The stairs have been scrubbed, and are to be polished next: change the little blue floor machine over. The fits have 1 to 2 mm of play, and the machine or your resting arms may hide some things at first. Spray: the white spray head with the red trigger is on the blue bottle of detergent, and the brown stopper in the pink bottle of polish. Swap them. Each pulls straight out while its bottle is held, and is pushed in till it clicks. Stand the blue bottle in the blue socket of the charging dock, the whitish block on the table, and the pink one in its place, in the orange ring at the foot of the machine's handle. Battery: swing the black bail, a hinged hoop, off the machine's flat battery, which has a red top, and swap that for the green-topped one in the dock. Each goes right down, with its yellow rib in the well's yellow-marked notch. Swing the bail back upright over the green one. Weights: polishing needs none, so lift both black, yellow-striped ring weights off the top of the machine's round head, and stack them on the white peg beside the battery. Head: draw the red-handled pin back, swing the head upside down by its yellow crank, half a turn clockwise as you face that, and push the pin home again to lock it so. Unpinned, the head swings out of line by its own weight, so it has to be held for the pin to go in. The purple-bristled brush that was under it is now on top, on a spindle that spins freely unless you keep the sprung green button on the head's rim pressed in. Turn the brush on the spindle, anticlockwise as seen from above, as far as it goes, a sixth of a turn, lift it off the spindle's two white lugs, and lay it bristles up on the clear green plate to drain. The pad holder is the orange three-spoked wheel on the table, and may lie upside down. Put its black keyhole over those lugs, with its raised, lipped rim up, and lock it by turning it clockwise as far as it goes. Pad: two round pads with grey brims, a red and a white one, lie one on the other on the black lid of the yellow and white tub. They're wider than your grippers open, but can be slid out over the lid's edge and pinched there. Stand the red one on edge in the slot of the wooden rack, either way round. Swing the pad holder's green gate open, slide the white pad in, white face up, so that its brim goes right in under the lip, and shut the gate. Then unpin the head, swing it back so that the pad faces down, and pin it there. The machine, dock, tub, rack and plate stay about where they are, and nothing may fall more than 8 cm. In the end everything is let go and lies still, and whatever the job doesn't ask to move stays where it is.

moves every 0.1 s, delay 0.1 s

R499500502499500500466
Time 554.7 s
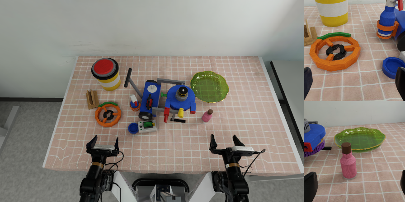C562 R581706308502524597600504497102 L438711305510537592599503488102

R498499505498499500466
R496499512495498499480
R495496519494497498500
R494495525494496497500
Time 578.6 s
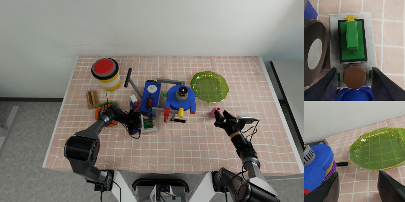C562 R580699337479529593594533511046 L477730328550587500502499400039

R503474485498504506500 L495475498502500498500
R505476484498506505500 L497465496503499497500
R507479487499507504500 L511463491505498494500
R508481490499508502500 L524466487506496492500
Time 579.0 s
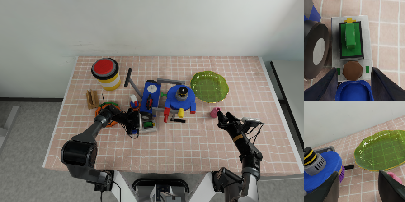C562 R580691332481529594592540506046 L476724327551586502503501400039

R509482492500508501500 L531470484506495491500
R511478497501507500500 L534473480506494489500
R511475501503506498500 L533473479506493488500
R512472503504506497500 L532472477506492488500
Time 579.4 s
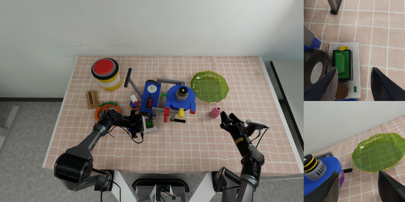C562 R582685329488529595591541500046 L485716322559580510508507401039

R510478503504505497500 L523478484504494491500
R508473509505503496500 L520479482503493489528
R507466514507502494500 L520477476502492487528
R507460517508502493500 L521475472502492486514
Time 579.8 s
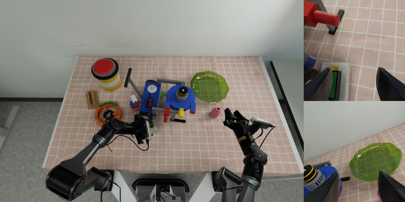C562 R585678330493525597593538497046 L492710315566573518515511402060

R507459521508503494500 L517476471500491485500
R506460525508502494500 L512478472499491485500
R506460527508502494500 L509479472498491485500
R505471520506502495500 L506484481499493489500
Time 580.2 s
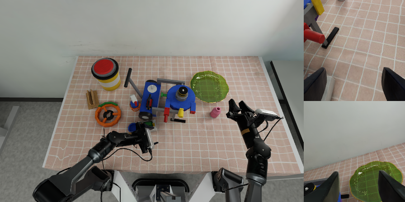C562 R586663337496515599595530499046 L498704303575561525526507404067

R502471521505502496500 L503487486498494491500
R499469524505502496500 L501489487498495492500
R498464528506502495500 L500489486498496492500
R500475521504502497500 L500491490498497494500
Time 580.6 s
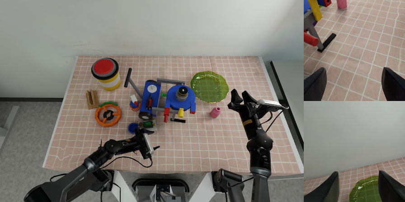C562 R586655343498510599597526500046 L498702299578556528532504405067

R496476522503502497500 L501493495499498496500
R491475526502502497500 L501494498500499497500
R488469530503502497500 L501494498
R492476522503502497500 L501494498
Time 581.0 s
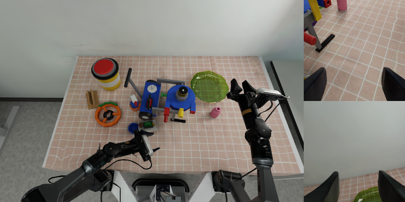C562 R584647351499507600597523499046 L498701298579555529534501406067

R488480522 L501494498
R482480525500501498500 L501495499
R476478529499501497500 L501497500
R483485521498501498500 L500498500
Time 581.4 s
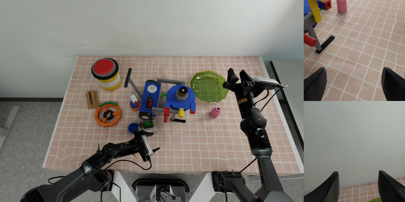C562 R579640358500505600598521499046 L498700297579553529534501406067

R479490519496500498500
R472493520495499498500
R463491523495498497500
R473495516496499498500
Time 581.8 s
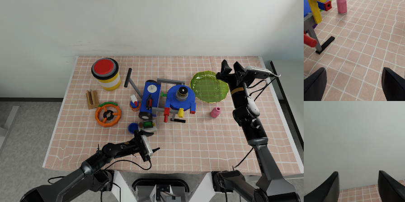C562 R572636365501508600598519498046 L498700297580553529534501406067

R471499513495498498500
R466501512494497498500
R457501513492496497500
R466502510494497498500
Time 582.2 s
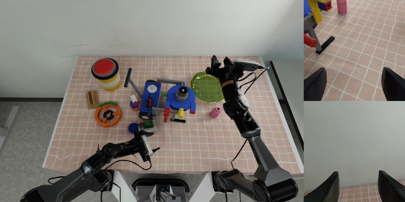C562 R562635369498514599598518499046 L498700297580553529534501406067

R466504506493497497500
R462506504493496497500
R456507503492494496500
R453509500491493496500
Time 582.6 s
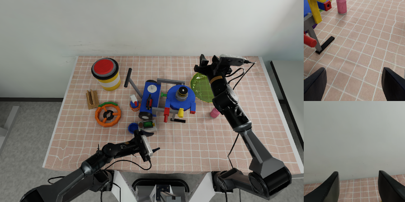C562 R550636371495521598599515502046 L498700297580553529534501406067

R453511497491493496500
R452512495491493496500
R464509496493494496500
R465509494493494496500
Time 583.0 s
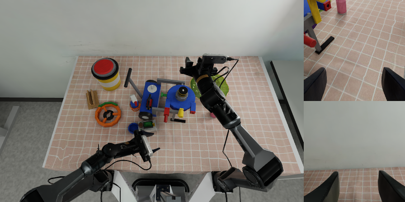C562 R536639370489530595599513508046 L498700297580553529534501406067

R462510491492493496500
R456512488492492495500
R454514485491491494500
R455514483491490494500
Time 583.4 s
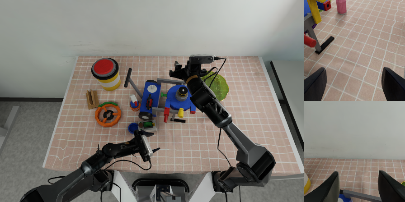C562 R524642367484539591599510513046 L498700297580553529534501406067

R456514482491490494500
R466511485494492496500
R466512483494492495500
R464512480494491495500
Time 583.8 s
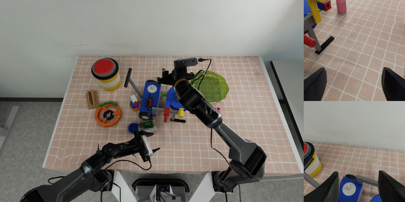C562 R512646361478547585597506522046 L498700297580553529534501406067

R461513477493490494500
R459515475492489494500
R460517474492489494500
R461518474493489494500
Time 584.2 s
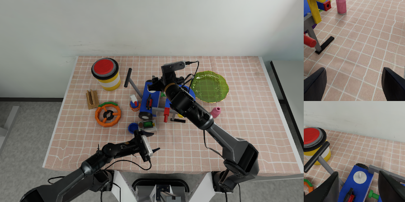C562 R501650354473555579595503530046 L498700297580553529534501406067

R462522478494490494500
R462526482495492495500
R468525487496494496500
R471529494498496497500
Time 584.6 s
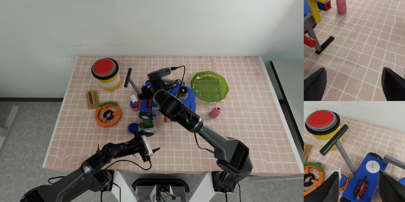C562 R490657348469562572592500539046 L498700297580553529534501406067

R473533500
R474534503
R474537506
R475539507
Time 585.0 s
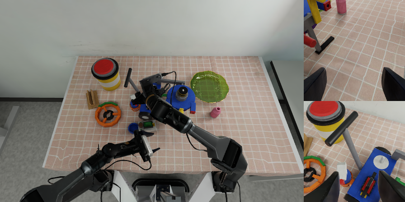C562 R483668348470564571592499540046 L498700297580553529534501406067

R475540507
R480528505
R481528502
R482527500501497501500
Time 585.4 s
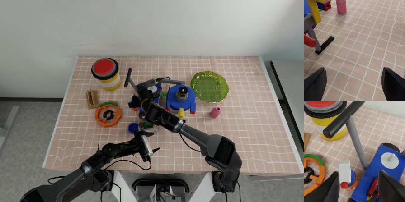C562 R478680351470564571592499540046 L498700297580553529534501406067

R483528500501497501500
R484527500500497501500
R485522499500497501500
R487518498500497501500
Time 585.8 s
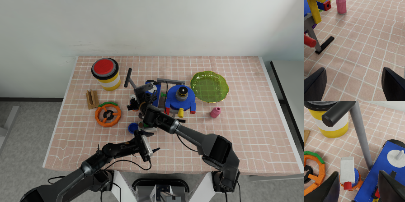C562 R475689351469564570591499541046 L498700297580553529534501406067

R489514498501497501500
R490512497501497500500
R490511497
R490511497
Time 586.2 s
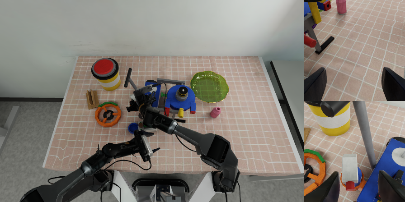C562 R474692352468564570591500541046 L498700297580553529534501406067

R490512497500497500500
R491512497
R491509497
R493505497
